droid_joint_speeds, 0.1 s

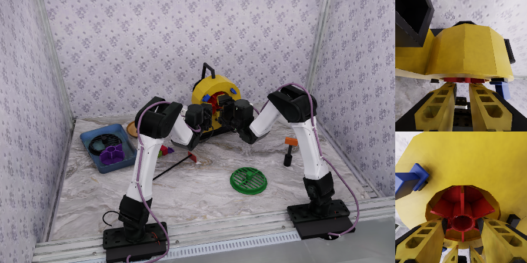R joints 30 118 55 63 13 90, 495 -63 172, 96 29 0, 0 0 -100, 49. L joints -39 119 59 57 -9 -91, 464 -16 171, 88 -47 -5, 5 -1 100, 20. Camera -735 226 941, 80 -13 -58, -16 -99 0

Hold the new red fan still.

[0.00, 0.00, 0.00, 0.00, 0.00, 0.00, 0.91, 0.00, 0.00, 0.00, 0.00, 0.00, 0.00, 0.80]
